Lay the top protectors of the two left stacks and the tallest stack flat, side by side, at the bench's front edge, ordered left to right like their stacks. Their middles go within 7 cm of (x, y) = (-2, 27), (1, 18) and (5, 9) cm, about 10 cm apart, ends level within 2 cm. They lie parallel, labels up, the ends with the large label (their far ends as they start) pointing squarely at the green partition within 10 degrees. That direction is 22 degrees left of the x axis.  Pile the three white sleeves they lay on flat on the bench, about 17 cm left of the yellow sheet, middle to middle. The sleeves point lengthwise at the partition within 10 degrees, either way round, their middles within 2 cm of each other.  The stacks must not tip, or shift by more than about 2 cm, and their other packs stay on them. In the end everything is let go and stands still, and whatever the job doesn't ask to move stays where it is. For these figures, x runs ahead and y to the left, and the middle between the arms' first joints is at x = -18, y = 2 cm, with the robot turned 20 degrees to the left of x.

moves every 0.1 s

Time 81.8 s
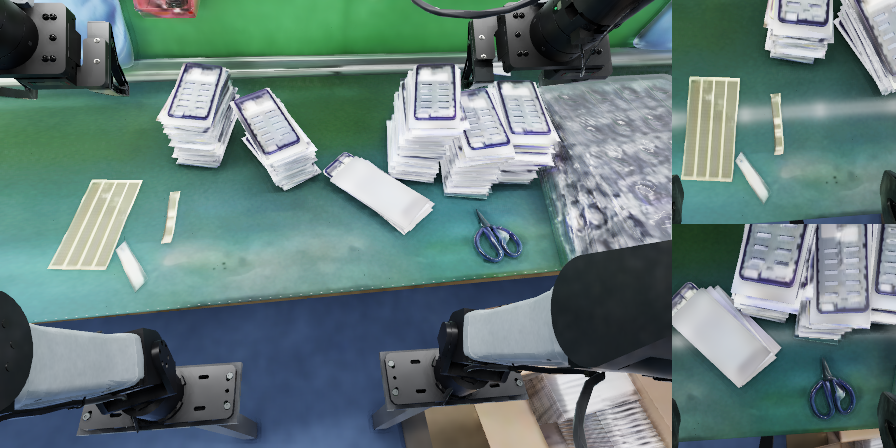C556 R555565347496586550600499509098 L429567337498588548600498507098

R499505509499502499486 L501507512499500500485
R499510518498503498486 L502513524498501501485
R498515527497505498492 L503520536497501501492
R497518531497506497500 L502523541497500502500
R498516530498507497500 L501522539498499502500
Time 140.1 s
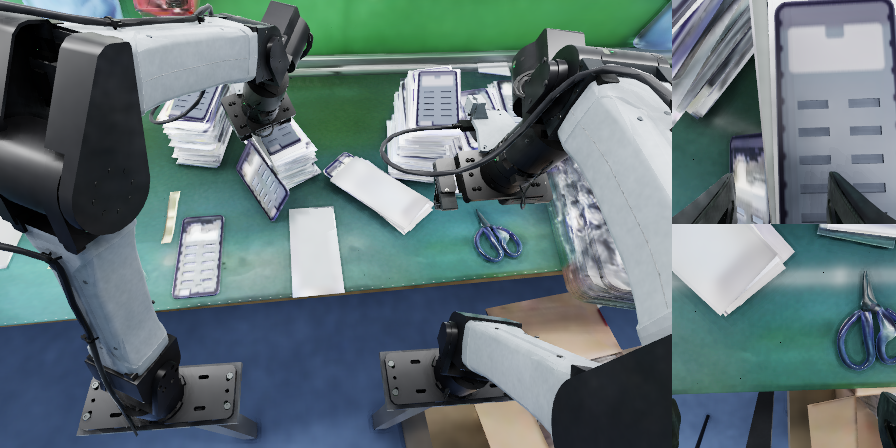C556 R554603329497596529599500512098 L467614377474584547584496553046

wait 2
L498501498500500500490
L496501497
L497501496500500500460
L497502496499500500463
L498502495499500500484
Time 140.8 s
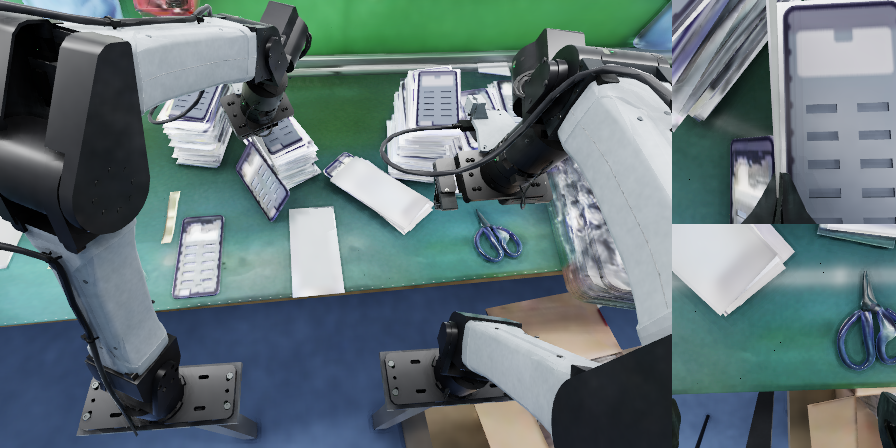C556 R554603329497596529599500512098 L466614378473584548584496554000

L499502495
L499502495
L499502495
L499502495
L499502495
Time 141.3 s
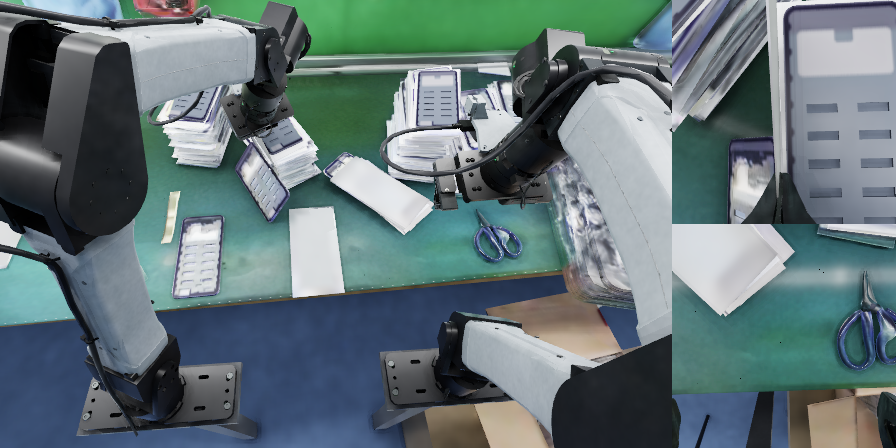C556 R554603329497596529599500512098 L466614377473583548584496554000

L499502496
L499502496
L500502497
L500502497
L500501497
L500501498
L500501498
L500501498
hold
L500501498
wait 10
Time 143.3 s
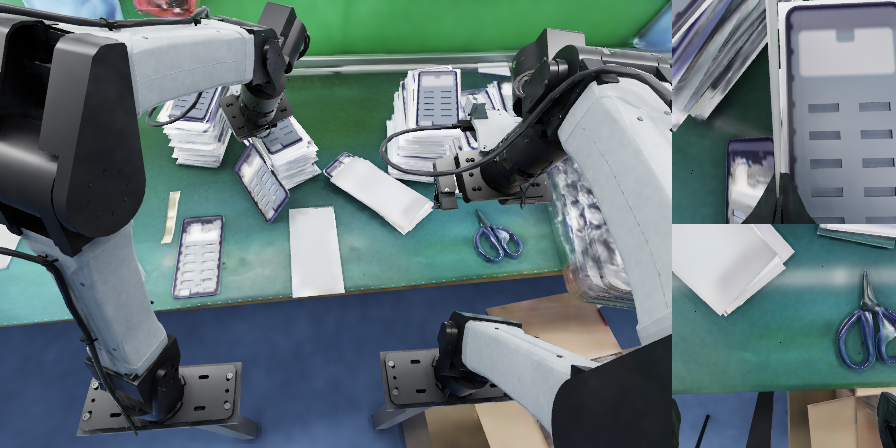C556 R554603329497596529599500512098 L466614377474584548584495554000

L500493499
L500486499
L499467500
L499448503
L497428508506500499500
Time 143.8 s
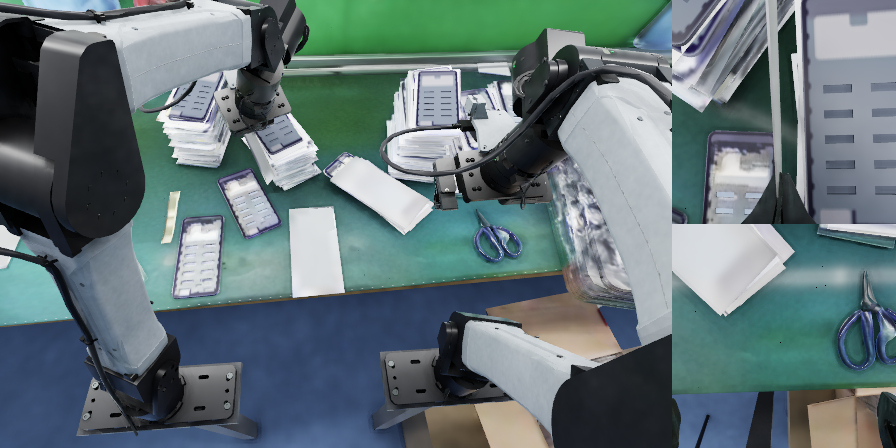C556 R554603329497596529599500512098 L465608374473587542585500553000

L493420508507500499500
L479436499505500501500
L467454492502500503500
L462471487500501504500
L460480489498502505500
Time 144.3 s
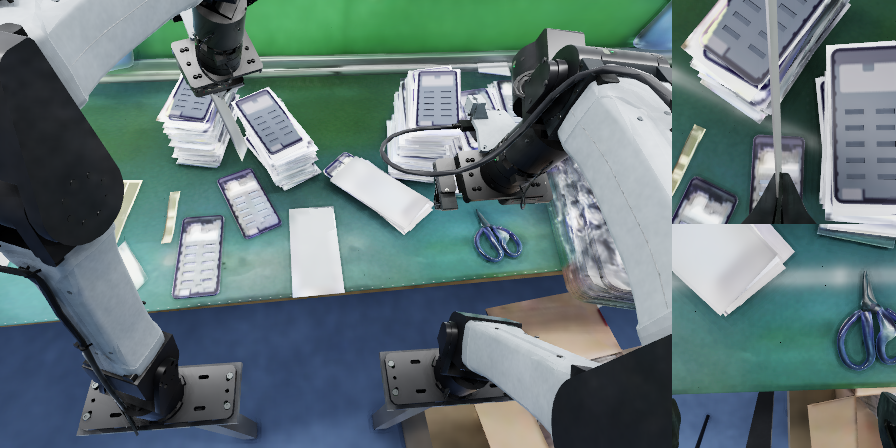C556 R554603329497596529599500512098 L455590370472587539584502554000

L461485492497504506500
L461490492496505507500
L460495493496505508500
L460496494496505509500
L460496495496505509500
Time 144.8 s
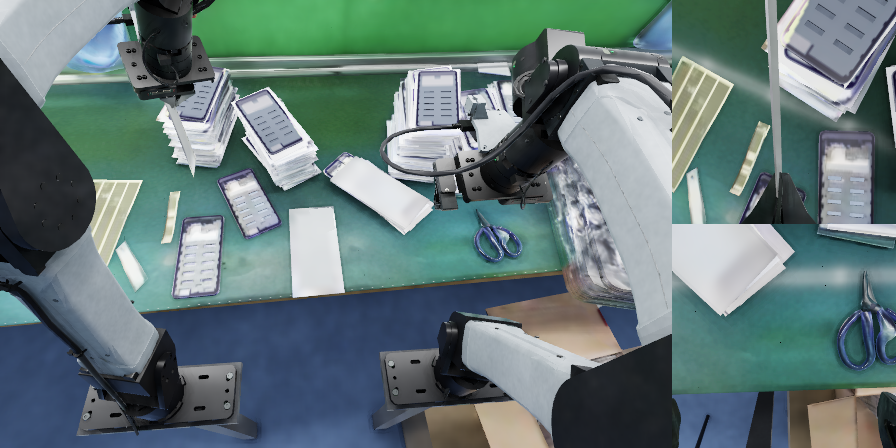C556 R554603329497596529599500512098 L438591363467590528585516551000

L458496497497506509500
L457497498497506510500
L456498498497506510500
L456498501498506511500
L454499502498505512500
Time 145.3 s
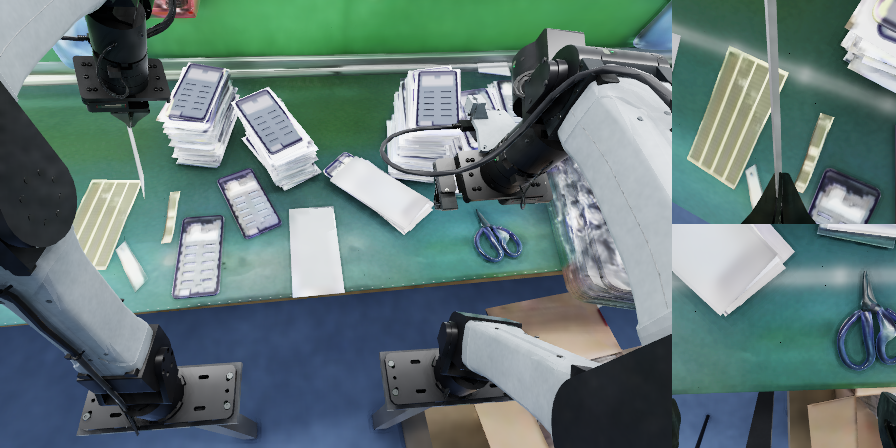C556 R554603329497596529599500512098 L423596356462591515586528543000

L452498503498505513500
L451498505499505513500
L450500506499506514500
L450501507498506514500
L450503508498506514500
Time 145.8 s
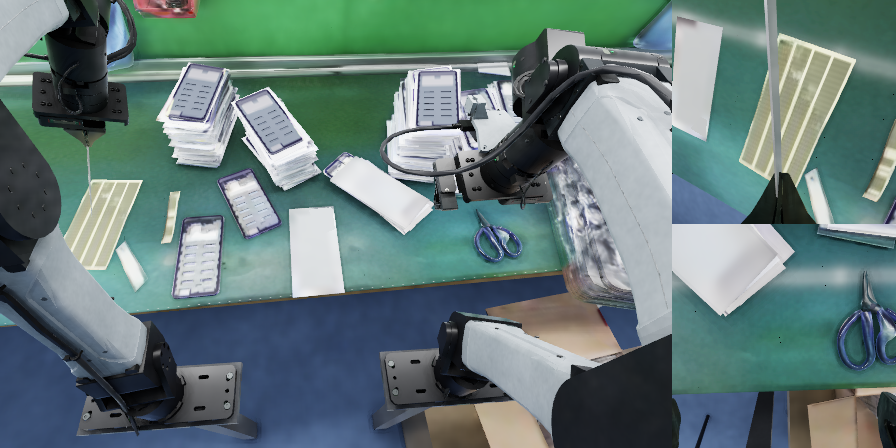C556 R554603329497596529599500512098 L407600350456589506585540535000

L448503508498505515500
L448508508496505515500
L447510508495505515500
L447512509495505515500
L446511508495505515500
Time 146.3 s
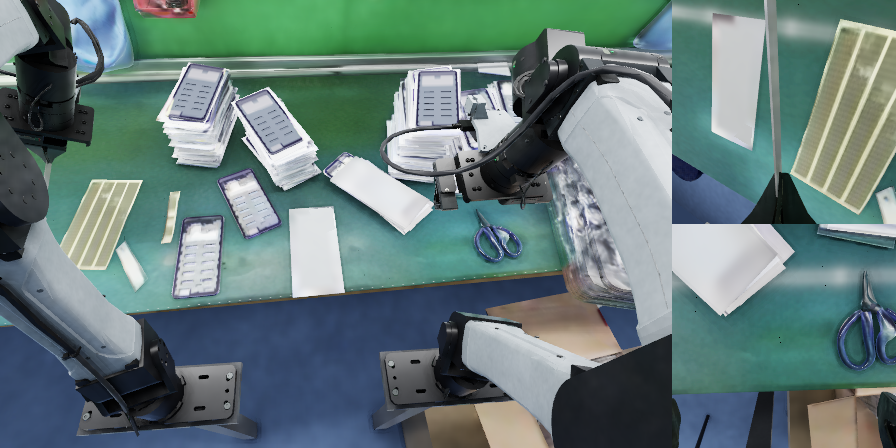C556 R554603329497596529599500512098 L391606346448585497583551524000

L446511507495505515500
L446511507495505516500
L446512506495504516500
L446513506495504516500
L445513505495504517500
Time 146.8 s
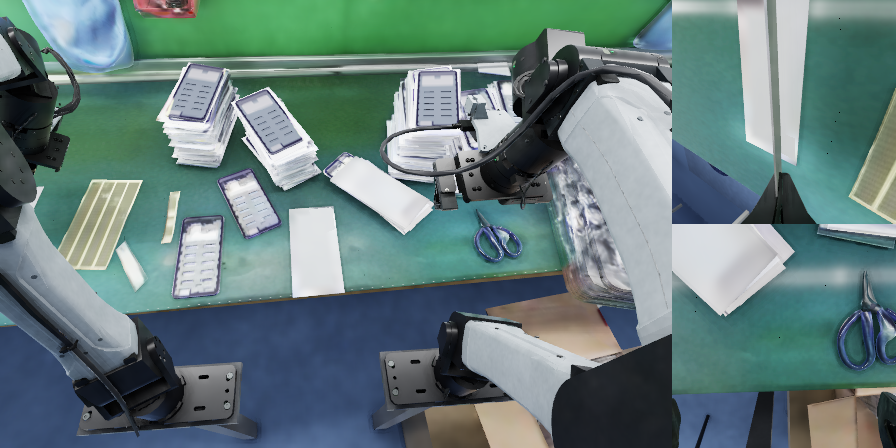C556 R554603329497596529599500512098 L375614341441580489579560513000

L446513505495504517500
L449513505498503515500
L454512507501502513500
L459509509504501511500
L464506510505501511500
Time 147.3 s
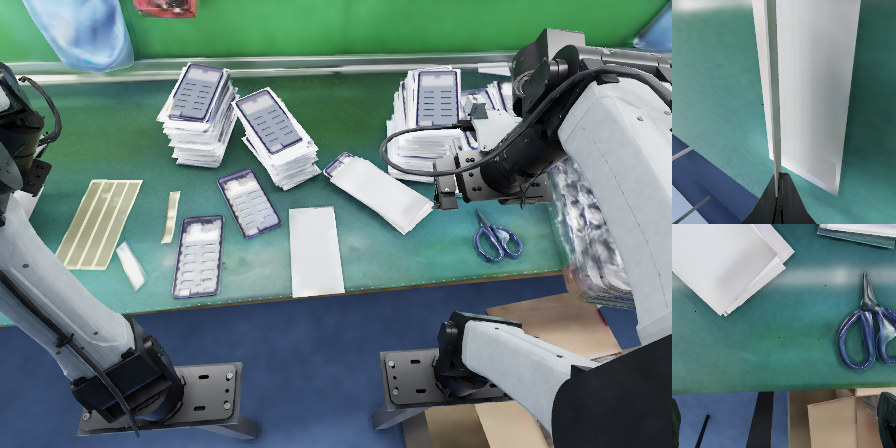C556 R554603329497596529599500512098 L362623337436576485576565505000

L469504511505501510500
L474502512505501509500
L478502513505500508500
L481503513505500508500
L482504512505499507500
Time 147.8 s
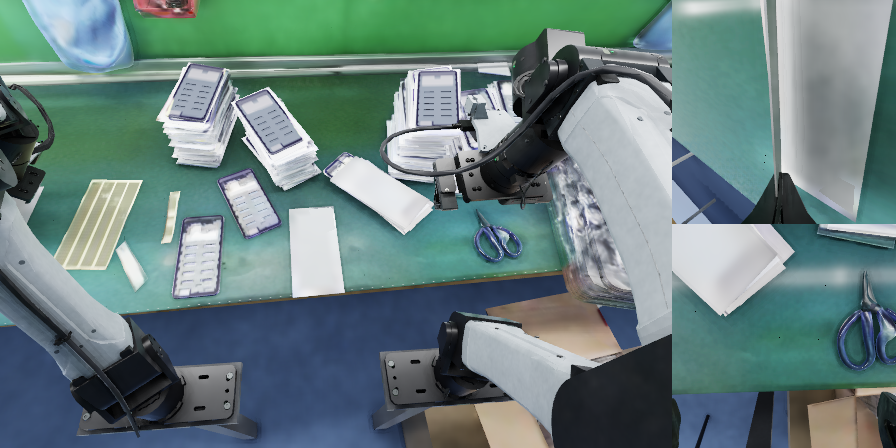C556 R554603329497596529599500512098 L358626337435574486575566504000

L483505511505499507500
L483505511506499507500
L484504511506499507500
L485502511506499507500
L485499512506499507500
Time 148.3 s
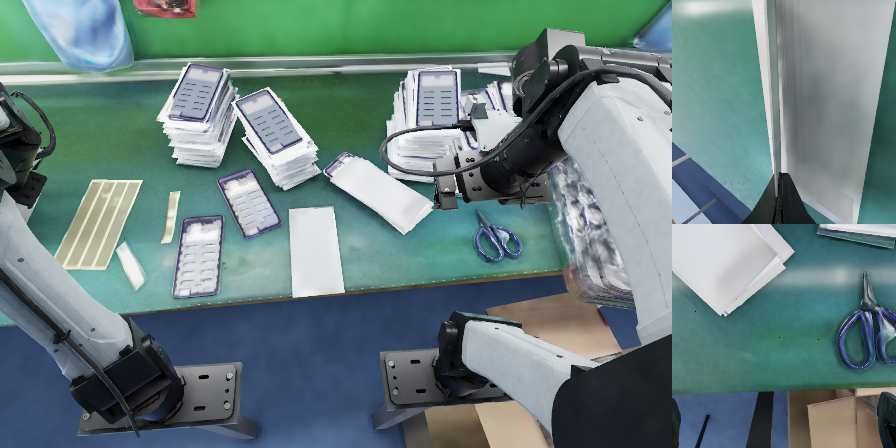C556 R554603329497596529599500512098 L357628337434574486574567504000

L486498512505499507500
L486498512505499506500
L487498511505499506500
L487498511505499506500
L488498511505499506500
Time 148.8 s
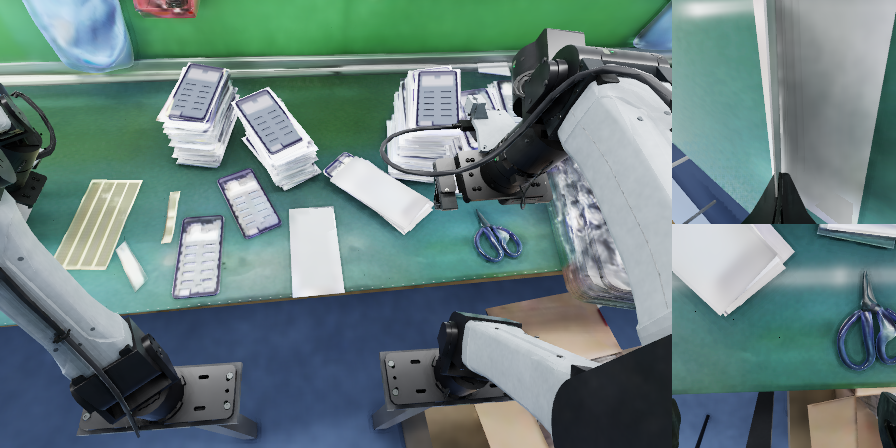C556 R554603329497596529599500512098 L356629338433573487573568505000

L490497509504499505500
L492496507503499504500
L495495504502500503500
L496494503
L497495502
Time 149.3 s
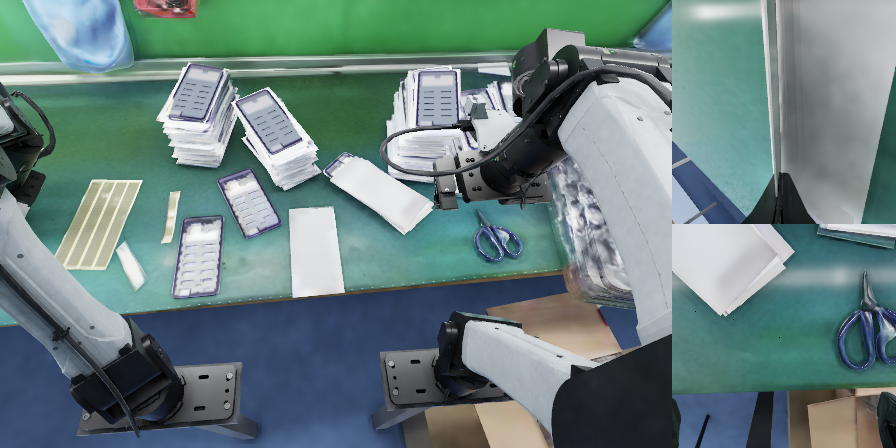C556 R554603329497596529599500512098 L354629340431571489571570507000

L499495501
L499496501
L500496500
L500496500
L500497500
L500497500
L500497500
L500497500
L500497500
L500497500
L500498500
L500498500
hold
L497499500
L494500500
L494501500500500500515
L495502500500499499515
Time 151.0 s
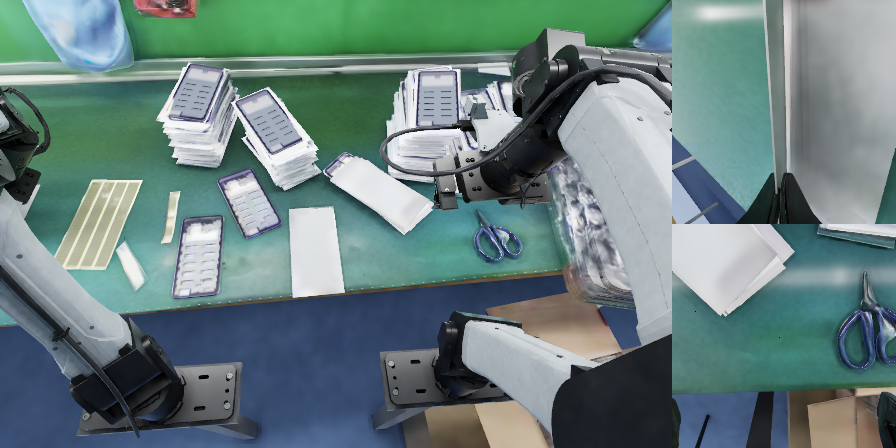C556 R554603329497596529599500512098 L352628340430570489570571508009

L498504500500500499511
L500506500
L501508498
L501509498
L501508498499500498540
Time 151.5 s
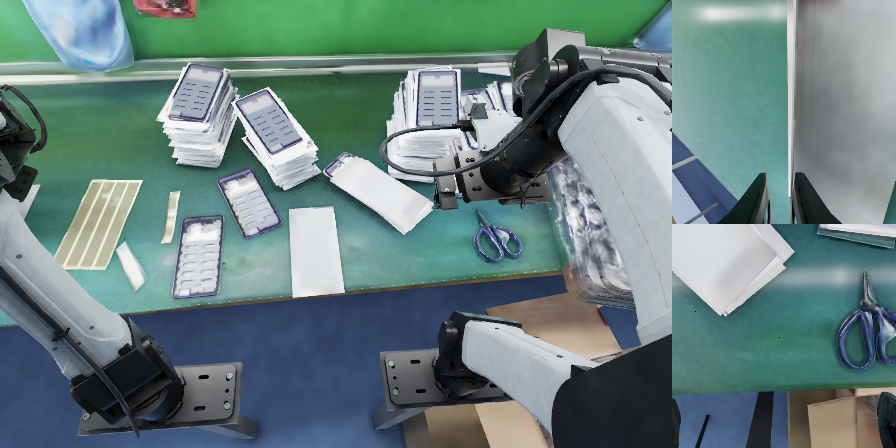C556 R554603329497596529599500512098 L352627340429570490569572508024

L502508499499500498540
L502508499499500498540
L502508500499500498540
L502507500499500498535
L502506500500500499516
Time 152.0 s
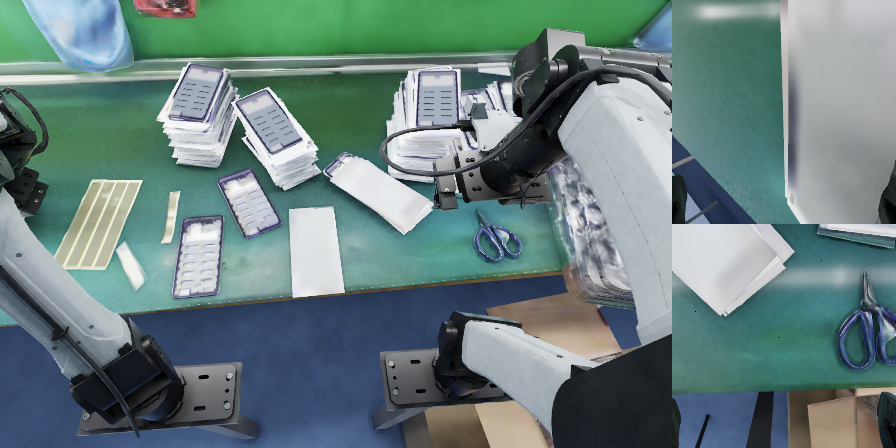C556 R554603329497596529599500512098 L352628340430570489570571507096

L502503500
hold
hold
hold
L505501501
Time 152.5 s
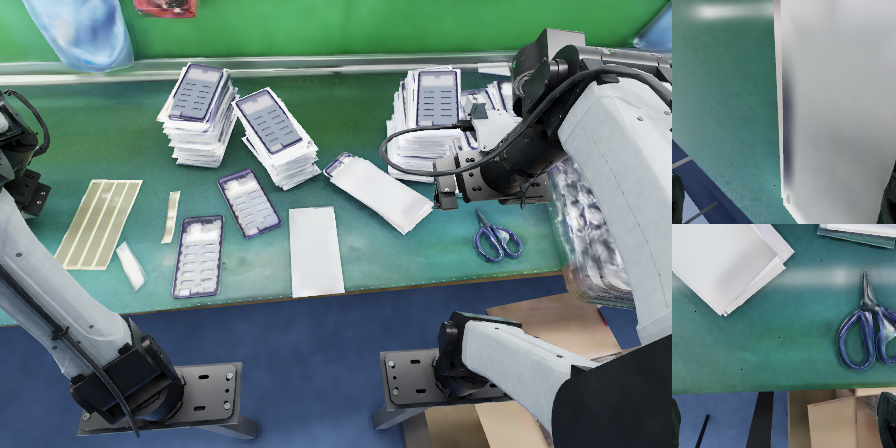C556 R554603329497596529599500512098 L352629340430571489571570507098

L509502502
L508500502
L508498503
L509495505
L510494505
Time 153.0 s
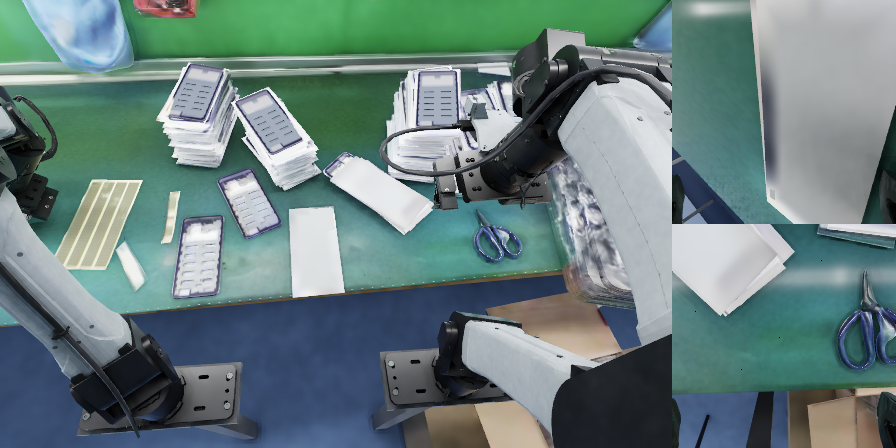C556 R554603329497596529599500512098 L355632339432572488572569508098

L508493504
L507490503
L507487502
L508486502
L506486502
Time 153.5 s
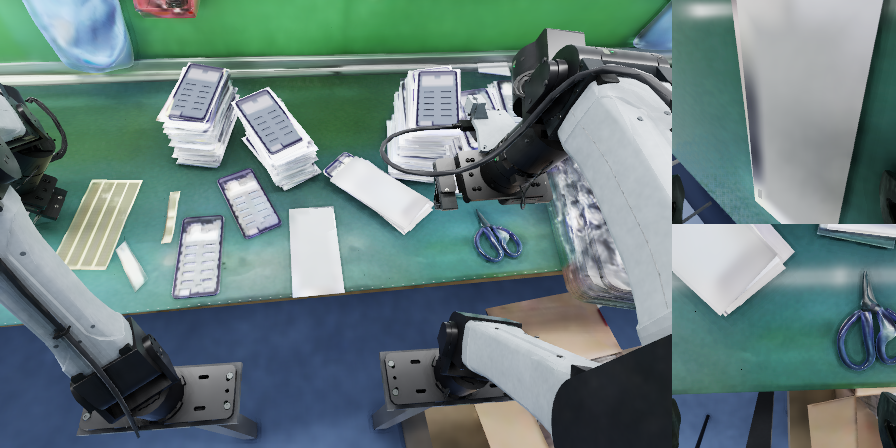C556 R554603329497596529599500512098 L358633340432572488572569508098

L504485500
L502485499
L502485499
L502485499
L502485499
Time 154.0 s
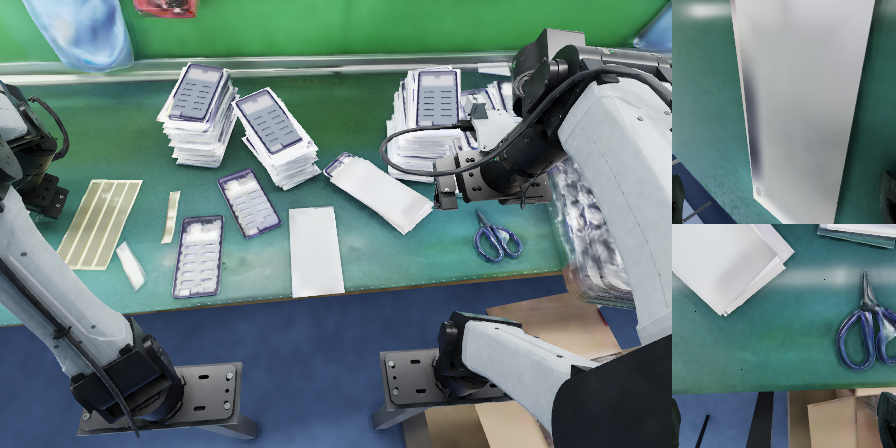C556 R554603329497596529599500512098 L358632340432572489572569508098

L501487500
L500492500
L500497499
hold
hold
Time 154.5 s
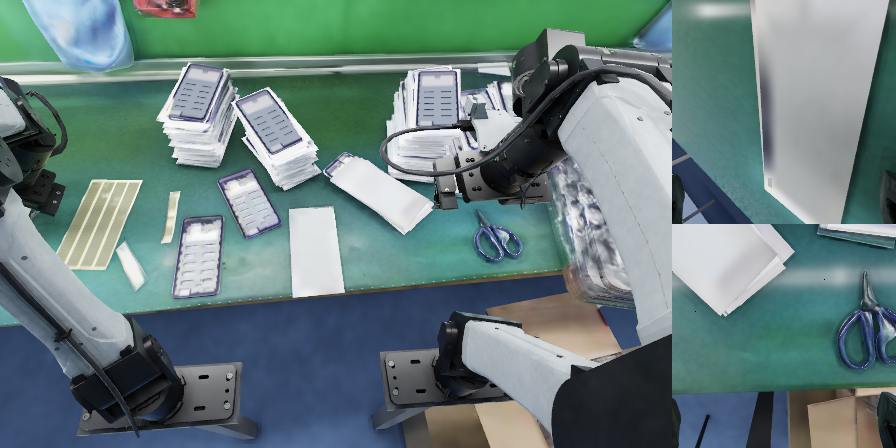C556 R554603329497596529599500512098 L358629340430571488570571508098

hold
hold
L513495501503499497486
L526489502505499494486
L539487502508498491492
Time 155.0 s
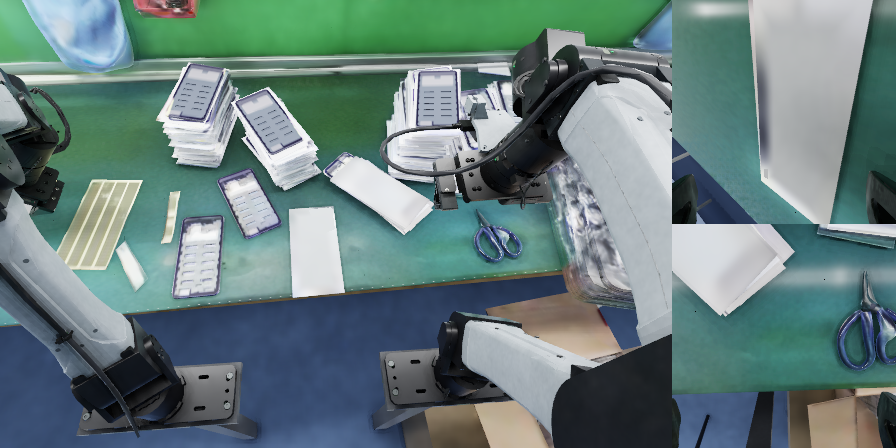C556 R554603329497596529599500512098 L362626340431572489571570510084

L546490502510498489500
L549497500510497487500
L550505498509496485500
L551508499509496485500
L551509499509496485500
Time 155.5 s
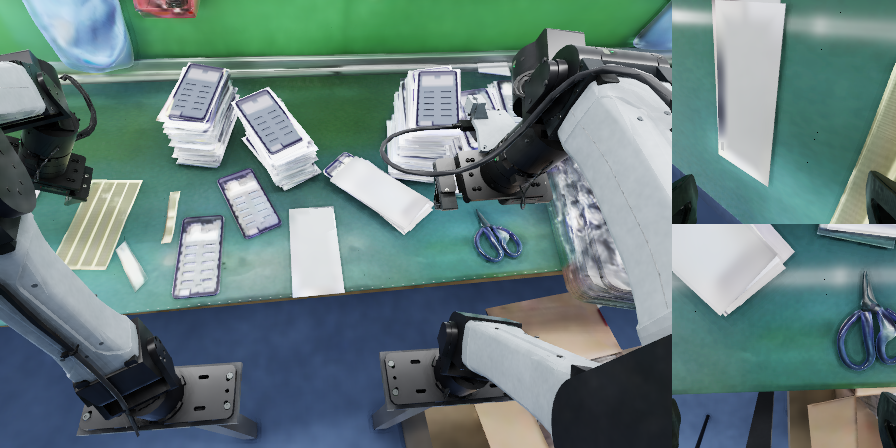C556 R554603329497596529599500512098 L380623341440580497578560520084

L551509500509496485500
L551509500510495485500
L550509500510495485500
L551510500509495485500
L550510501509495485500
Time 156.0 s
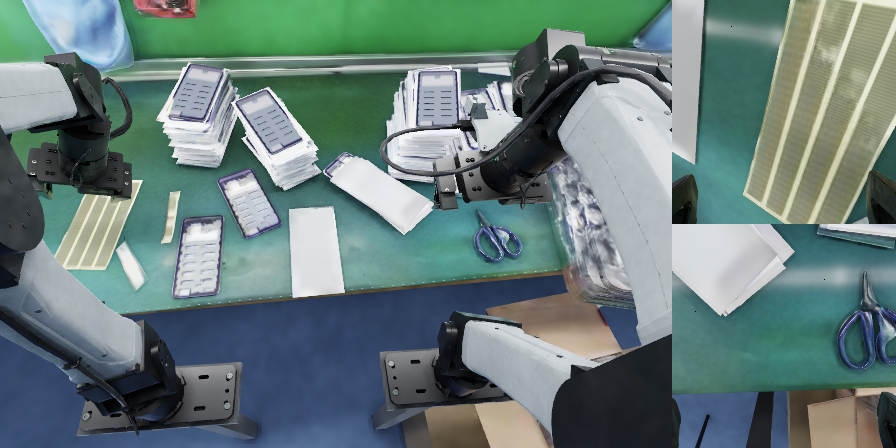C556 R554603329497596529599500512098 L399624342451587506584546529084

L550510501509495486500
L550510500509495486500
L550509500509495486500
L550508501509494485500
L550508501509494485500
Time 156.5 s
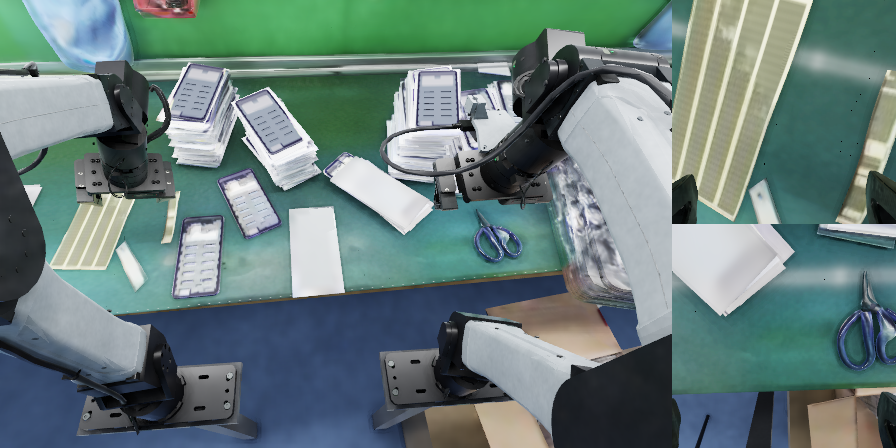C556 R554603329497596529599500512098 L418626342463592515588530536084

L550508500509494485500
L549507500509495485500
L549506501509495486500
L549506503509494486500
L549506504509494486500
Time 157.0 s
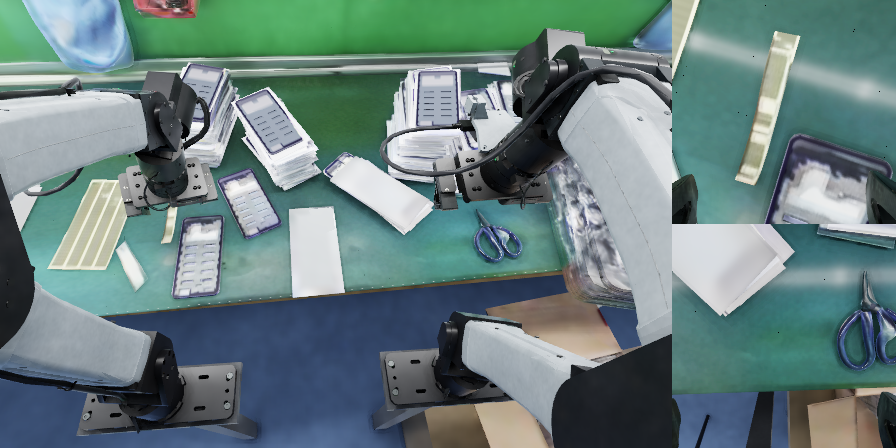C556 R554603329497596529599500512098 L436627341475594523590514541084

L549506505509494486500
L548506506510494485500
L548506508510494485500
L545506510508494488500
L540506513506495490500
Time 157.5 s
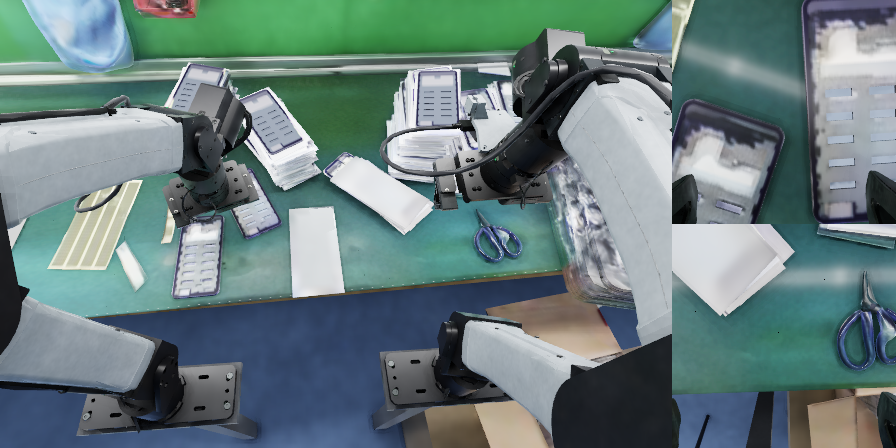C556 R554603329497596529599500512098 L454629342486593533589497545084

L533507513504496492500
L526508513502497494500
L522506512502497495500
L518503512502498496500
L516502513502499497500
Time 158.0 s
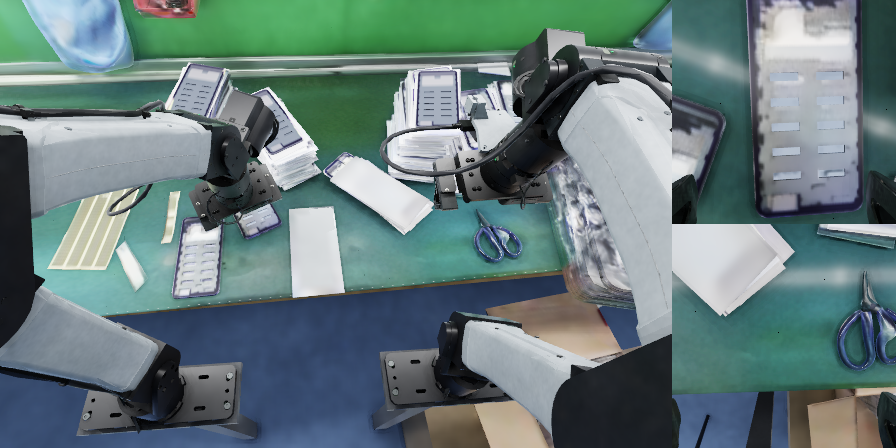C556 R554603329497596529599500512098 L463631343490593535587492548084

L513503513
L512504513
L511504512
L511503512
L511503512
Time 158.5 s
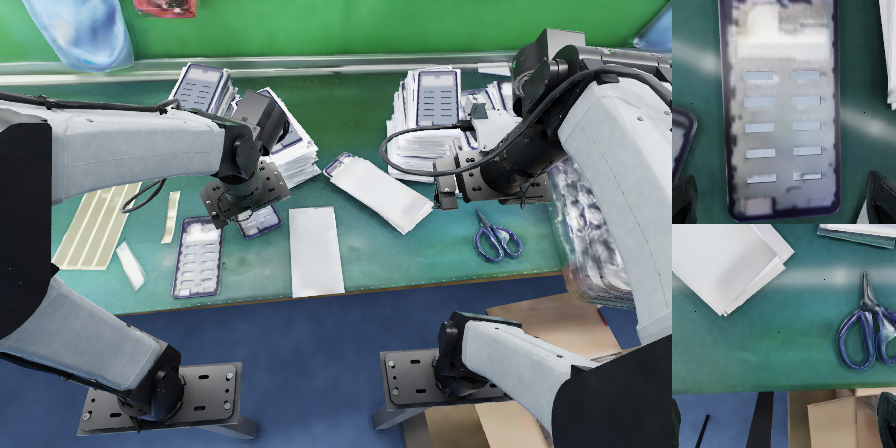C556 R554603329497596529599500512098 L466632345491593535587490548084

L508502511
L505502509
L503502507
L502502507
L502502507
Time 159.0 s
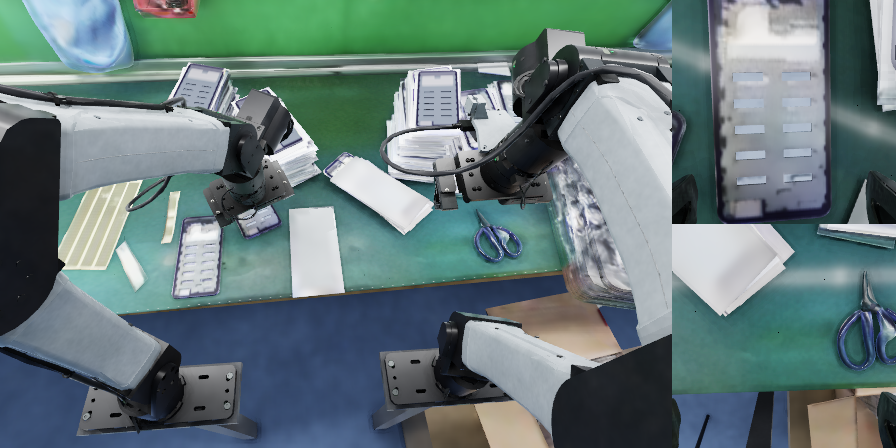C556 R554603329497596529599500512098 L467632346491593536587490548084

L502502507
L502502506
L501501504
hold
hold
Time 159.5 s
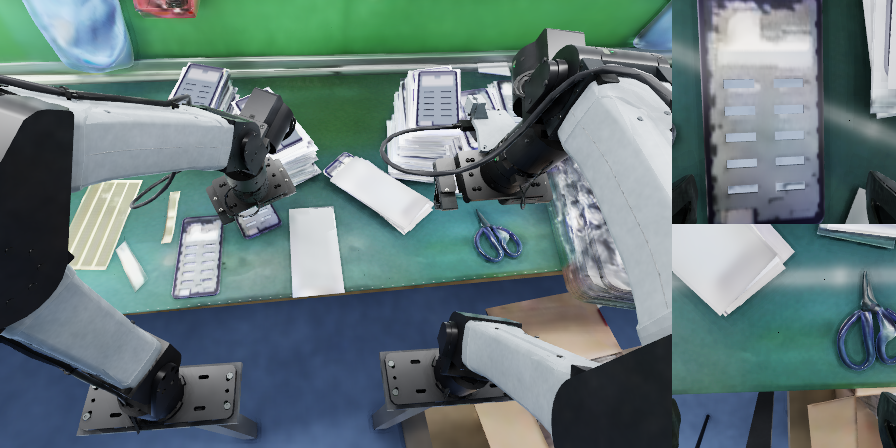C556 R554603329497596529599500512098 L468633348491593536587490548084

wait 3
L500505498498500501500
L500510497496500502500
L500514496495500502500
L500515495495500502500
L501510495496500502500
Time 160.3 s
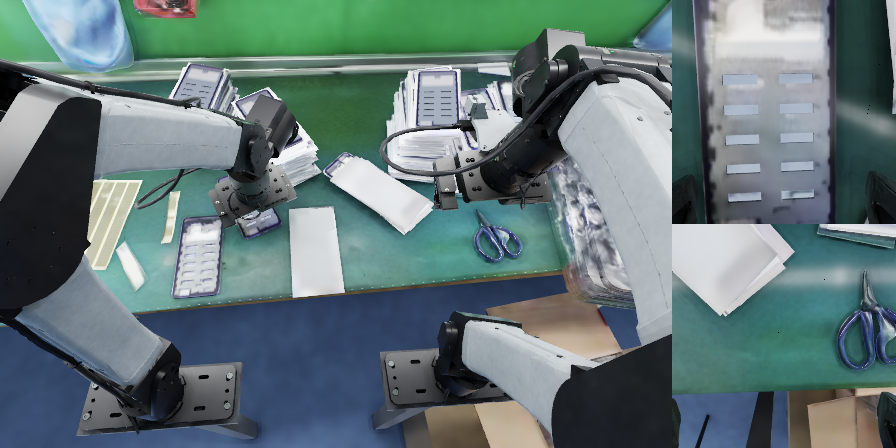C556 R554603329497596529599500512098 L468637347489594531587494549084

L501509496496500502500
L500508496497500501500
L499508495497500501500
L499508494497500501500
L498509493496500501500
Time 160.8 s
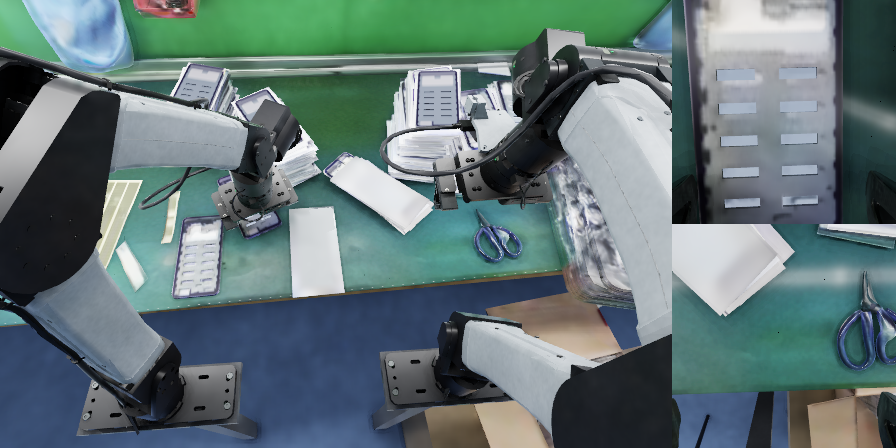C556 R554603329497596529599500512098 L468639347488595529588497548084

L498508493496500501500
L498507494497500501500
L499505495
L499504495
L499504495
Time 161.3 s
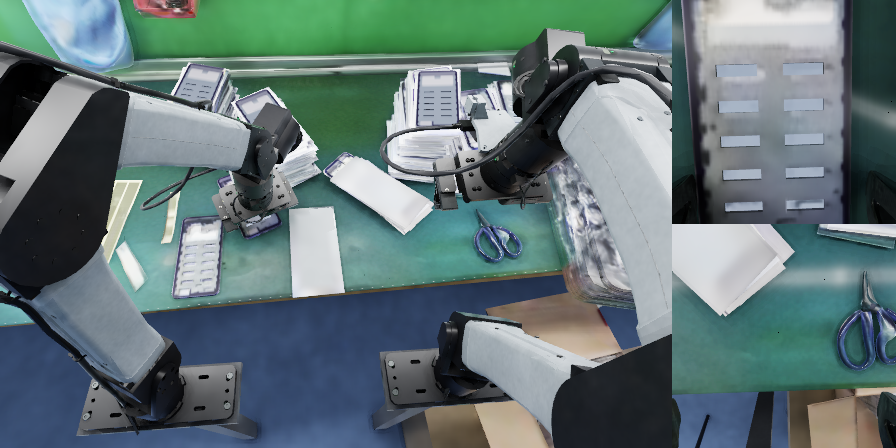C556 R554603329497596529599500512098 L468640346487595528588498548084

L499503495
L499503495
L499503495
L499503496
L499503496
L500502497
L500502498
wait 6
L500501499
hold
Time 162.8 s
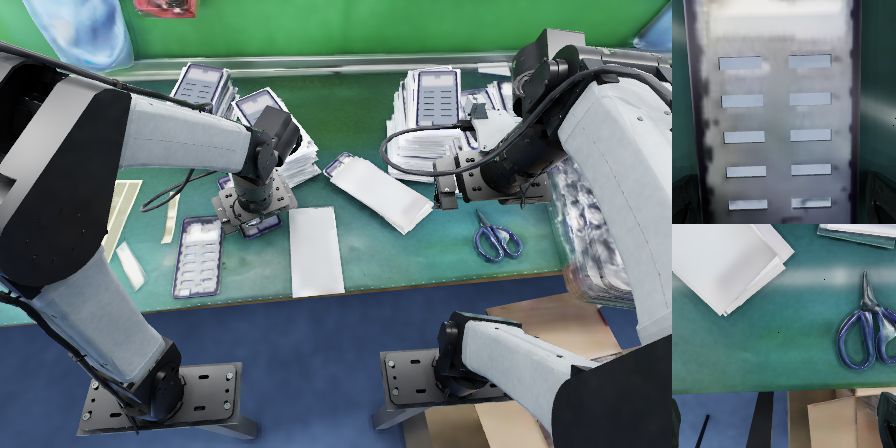C556 R554603329497596529599500512098 L468641346487595527588499548084

hold
L500500500499500500485
L500500500499500500485
L500500500499500500492
L501500500499500500494
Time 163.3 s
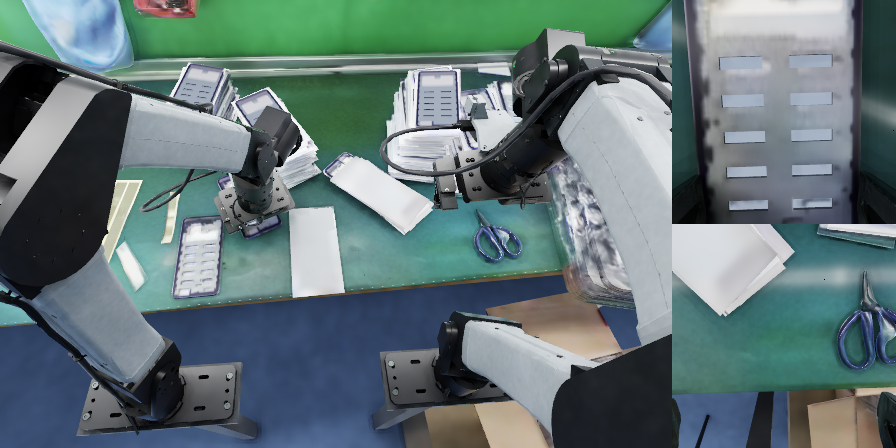C556 R554603329497596529599500512098 L468641346486595527588499548075

L501500500499500500494
L501500500499500500494
L501500500499500500504
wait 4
L500495497
L501490494
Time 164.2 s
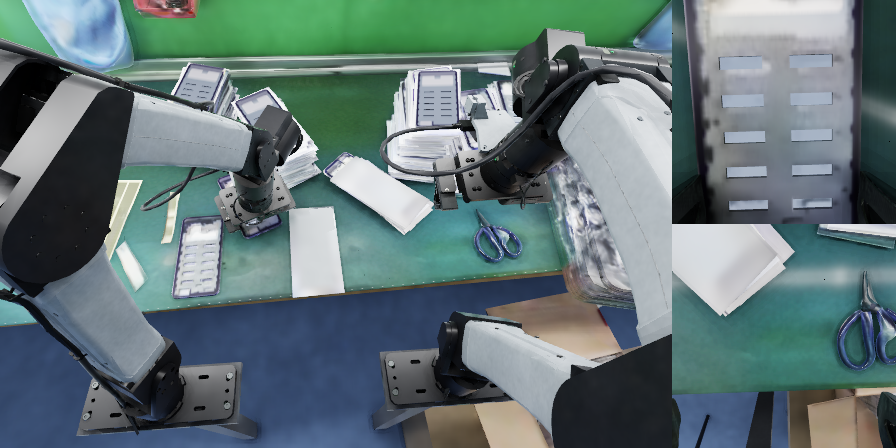C556 R554603329497596529599500512098 L468641346486596526588500548075

L502485482500504500500
L504481470501509500500
L504481461502515499500
L503484459502518499500
L503491460502520500500
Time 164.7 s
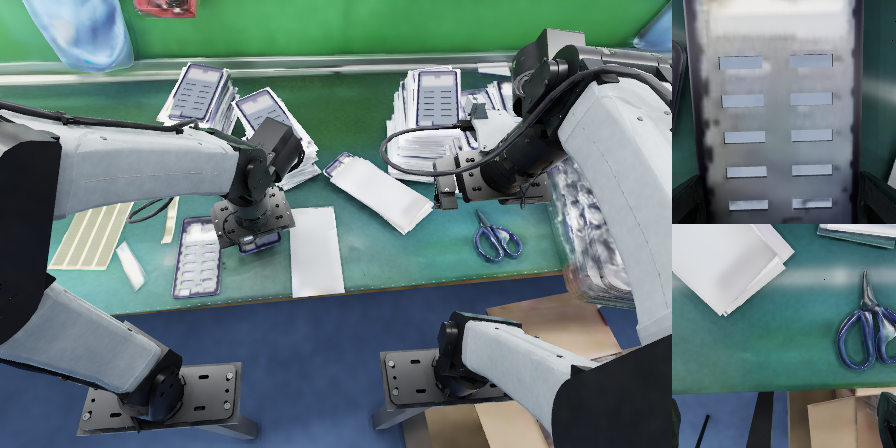C556 R554603329497596529599500512098 L469637333490596527594499535075

L504496464502520500500
L503498474502516500500
L503500480502512500500
L503501485503509499500
L503502485503508499500
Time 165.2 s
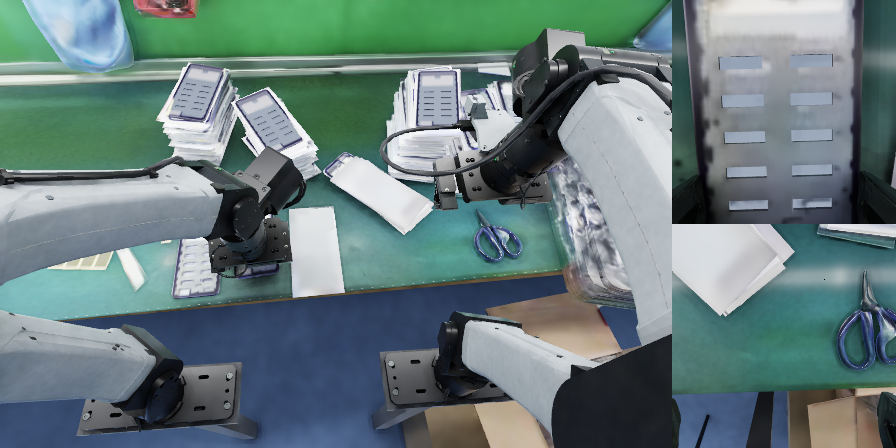C556 R554603329497596529599500512098 L470638321494596527598501518075

L502501489503507498500
L503499493504506498500
L503498496504504498500
L503500498504503498500
L502502500504501498500
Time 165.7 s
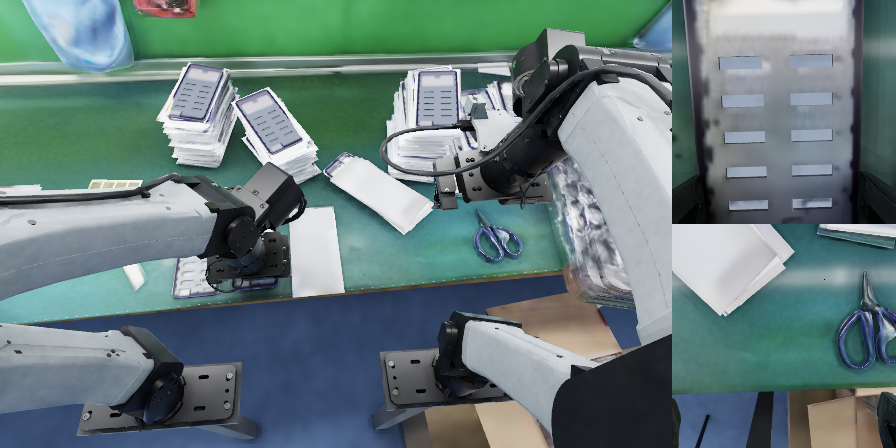C556 R554603329497596529599500512098 L470639317495596526599502513075

L502504499504501498500
L502503500505500498500
L502501502505500498500
L501499502504500498500
L501499502503500498500
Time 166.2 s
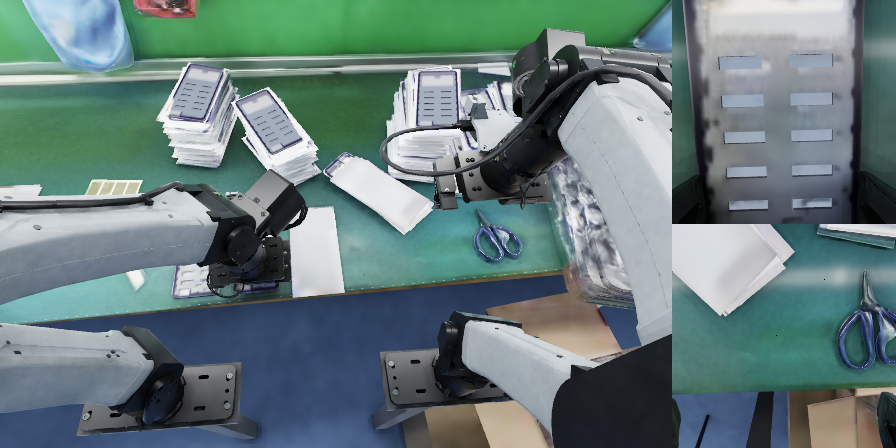C556 R554603329497596529599500512098 L471641317496596528599501512075

L501498502503500498500
L501498502503500498500
L501498502503500498500
L501498503502500499514
L501498503502500499513
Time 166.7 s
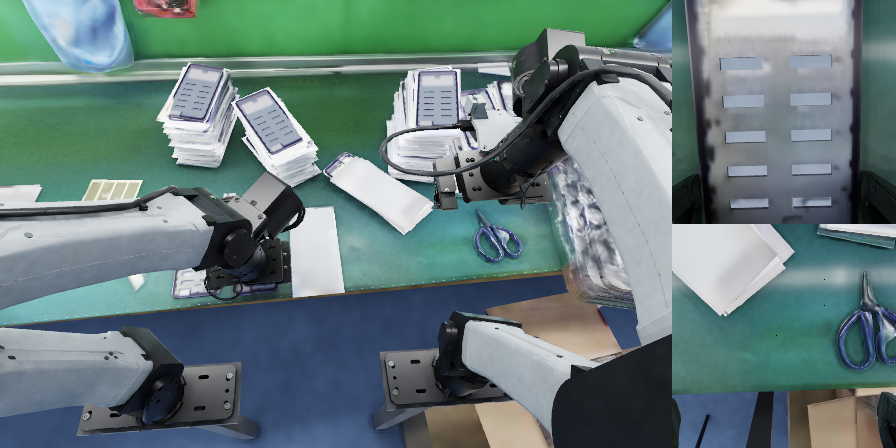C556 R554603329497596529599500512098 L471641316497596529599500512083

L501498503501500500509
L500498502
hold
hold
L500487501
L500475501501500500500
